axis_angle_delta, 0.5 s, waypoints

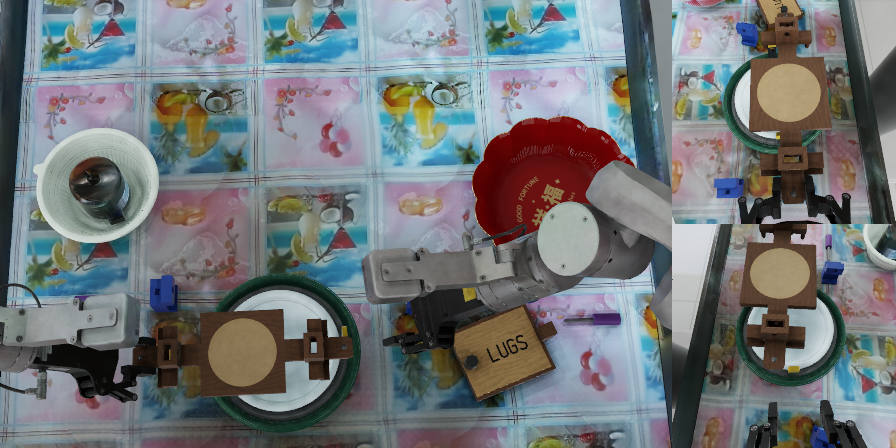R 317 -45 169, -7 61 -79, 99 12 0, 40. L 285 217 163, 1 -62 -79, -100 -2 1, 22. Camera 130 21 1089, 30 -1 -95, -3 -100 0

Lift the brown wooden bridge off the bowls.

right position: 0.0 0.0 0.0; gripper: 4.1
left position: -2.1 12.2 -1.5; rotation: 0.03 -0.02 -1.00 11.7; gripper: 0.0
